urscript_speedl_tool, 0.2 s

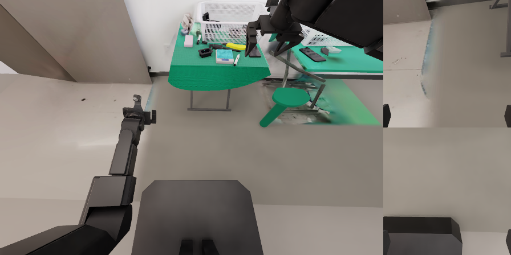R 237 231 423, -1 98 20, 100 0 2, 99. L -250 509 388, -10 54 84, 99 17 1, 99. Base. Camera 460, 0 87 50, 100 0 0

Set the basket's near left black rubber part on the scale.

speedl(in_tool([0.050, 0.053, -0.104, 0.01, -0.22, 0.23]), a=5) # right
rq_move(2) # right
speedl(in_tool([0.000, 0.000, 0.000, 0.00, 0.00, 0.00]), a=5) # left
rq_move(2) # left
set_base([0.000, 0.000, 0.00])
